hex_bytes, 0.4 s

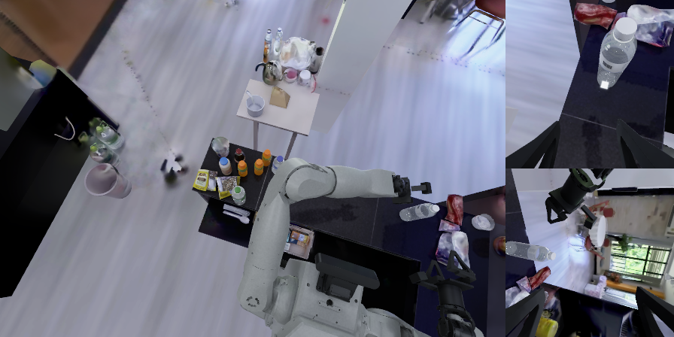R 603 856 -26, 28 35 89, 11 -94 33, 90. L 653 1076 231, 66 75 -1, -5 2 -100, 55. Camera 1340, 0 95 31, 100 0 0

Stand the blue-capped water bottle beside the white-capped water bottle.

8008008008008008000215C370F65A8097F38035F6
